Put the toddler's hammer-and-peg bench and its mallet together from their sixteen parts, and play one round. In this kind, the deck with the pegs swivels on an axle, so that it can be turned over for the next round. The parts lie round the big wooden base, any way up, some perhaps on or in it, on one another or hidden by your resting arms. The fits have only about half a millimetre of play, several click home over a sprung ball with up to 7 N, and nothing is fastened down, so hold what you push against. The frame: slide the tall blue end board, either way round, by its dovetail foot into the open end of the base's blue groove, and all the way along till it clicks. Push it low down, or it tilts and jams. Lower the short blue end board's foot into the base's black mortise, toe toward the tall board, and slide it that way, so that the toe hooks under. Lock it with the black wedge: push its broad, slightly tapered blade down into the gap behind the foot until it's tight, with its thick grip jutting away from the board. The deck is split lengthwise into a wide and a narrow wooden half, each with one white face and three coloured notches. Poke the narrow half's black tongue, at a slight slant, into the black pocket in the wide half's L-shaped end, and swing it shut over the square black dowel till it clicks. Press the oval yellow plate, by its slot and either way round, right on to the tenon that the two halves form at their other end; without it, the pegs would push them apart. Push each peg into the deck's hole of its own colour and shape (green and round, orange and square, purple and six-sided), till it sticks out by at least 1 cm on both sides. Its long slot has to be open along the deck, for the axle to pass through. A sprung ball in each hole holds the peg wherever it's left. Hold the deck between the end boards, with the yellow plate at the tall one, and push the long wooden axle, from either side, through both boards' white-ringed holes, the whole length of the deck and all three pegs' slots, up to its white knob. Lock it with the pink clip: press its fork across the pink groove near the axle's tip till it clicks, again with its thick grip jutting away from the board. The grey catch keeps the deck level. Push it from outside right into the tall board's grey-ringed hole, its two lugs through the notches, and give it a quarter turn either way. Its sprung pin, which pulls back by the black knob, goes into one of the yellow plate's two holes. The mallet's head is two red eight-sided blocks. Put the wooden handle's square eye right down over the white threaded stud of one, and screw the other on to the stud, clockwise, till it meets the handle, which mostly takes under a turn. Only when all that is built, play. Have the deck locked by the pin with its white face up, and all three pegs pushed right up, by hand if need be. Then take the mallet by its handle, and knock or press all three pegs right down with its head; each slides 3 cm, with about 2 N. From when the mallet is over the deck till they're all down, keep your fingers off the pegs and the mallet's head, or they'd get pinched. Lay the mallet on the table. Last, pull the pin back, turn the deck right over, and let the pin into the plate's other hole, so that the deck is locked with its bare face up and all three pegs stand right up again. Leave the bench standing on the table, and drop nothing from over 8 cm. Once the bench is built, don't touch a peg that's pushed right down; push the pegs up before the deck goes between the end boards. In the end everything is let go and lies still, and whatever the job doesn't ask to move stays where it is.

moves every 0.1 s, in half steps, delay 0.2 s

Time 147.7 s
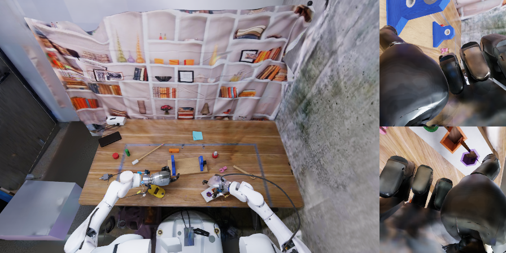C553 R536808359469593482551500414090e616749264 L473792381531551580594472482091e388743276

R533476539 L545518484501514494500
R532474536 L547514485500514496500
R534470537 L555518483504518497500e514508536
R544462552 L570520477505522496500e520508543
R531474538 L545516484502516497500
